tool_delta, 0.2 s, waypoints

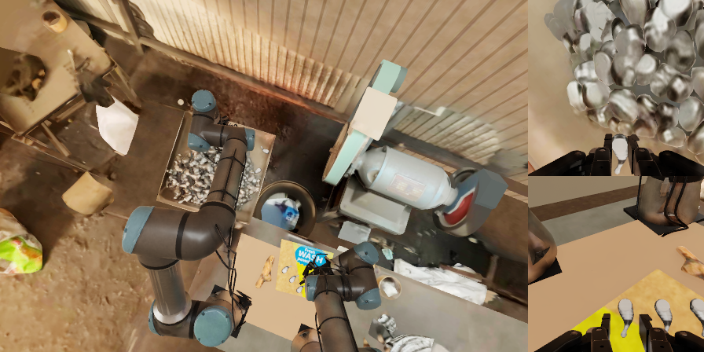R 168 1207 -170, -55 72 -43, -61 1 79, 34. L -191 1222 444, 0 100 -1, -82 -1 -58, 19. Camera 1234, 1 98 21, 100 -1 0

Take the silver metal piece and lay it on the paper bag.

R506502471499499502499 L504502450501500501481
